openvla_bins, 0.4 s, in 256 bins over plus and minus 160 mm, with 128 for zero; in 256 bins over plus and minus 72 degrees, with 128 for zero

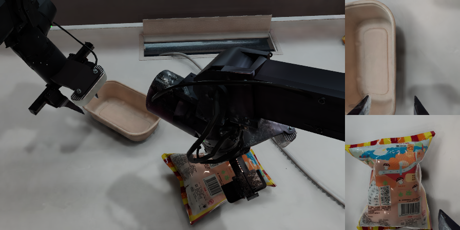R 91 69 589, 23 34 91, 37 84 -40, 88. L -175 -27 714, 43 59 69, -54 77 -33, 38. Camera 626, 0 -66 -75

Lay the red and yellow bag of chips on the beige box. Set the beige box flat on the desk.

137 143 164 128 127 127 255 143 148 153 128 128 128 74
